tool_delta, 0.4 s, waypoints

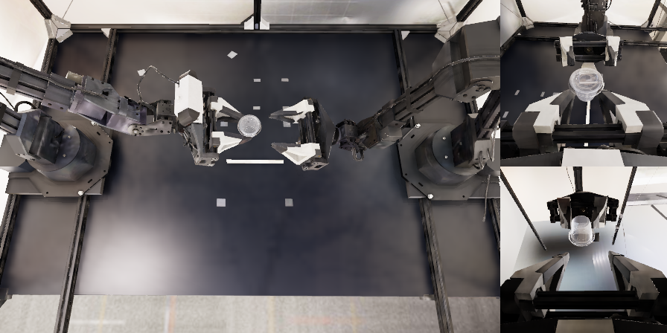R 51 574 266, -92 -39 -6, 7 -2 -100, 58. L -11 583 273, 93 37 7, 8 0 -100, 32. Camera 766, 0 95 31, 100 0 0

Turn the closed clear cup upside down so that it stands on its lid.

R497499501500498499500 L499509497498500501490
